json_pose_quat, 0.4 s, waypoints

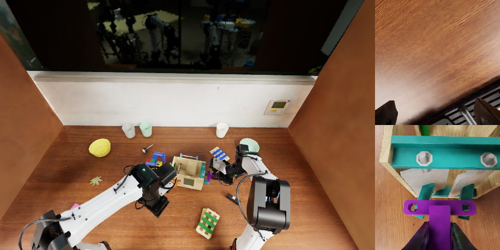R 334 -191 104, 12 64 -76, 98 -18 0, 16. L 173 78 163, -2 1 -100, -57 -82 1, 64. Camera -57 -32 886, 69 -3 -73, -1 -100 3
{"right": {"position": [0.334, -0.191, 0.104], "rotation": [0.219, -0.720, -0.603, -0.266], "gripper": 0.016}, "left": {"position": [0.173, 0.078, 0.163], "rotation": [0.000, 0.955, -0.297, -0.010], "gripper": 0.064}}

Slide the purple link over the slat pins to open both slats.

{"right": {"position": [0.335, -0.195, 0.100], "rotation": [0.205, -0.730, -0.601, -0.253], "gripper": 0.011}}
